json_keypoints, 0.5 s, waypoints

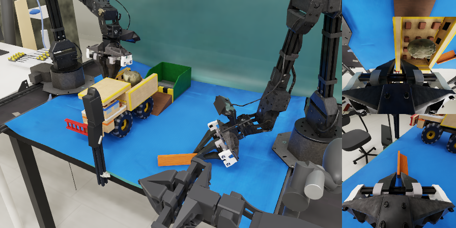R -176 -195 31, -50 71 -49, 82 58 1, 9. L -98 162 152, -12 1 -99, -1 -100 -1, 15. Camera -777 -448 546, 75 42 -51, 49 -87 0
{"right": {"points": [-116.1, -280.7, 90.7, -187.8, -203.6, 31.2, -163.7, -186.7, 31.4]}, "left": {"points": [-84.2, 161.2, 271.6, -98.5, 144.8, 152.3, -98.2, 179.6, 152.6]}}

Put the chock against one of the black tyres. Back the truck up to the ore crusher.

{"right": {"points": [-116.2, -280.7, 90.5, -184.1, -201.0, 31.0, -167.7, -189.5, 31.2]}, "left": {"points": [-52.2, 161.7, 276.6, -61.9, 152.4, 156.9, -62.0, 172.4, 157.1]}}
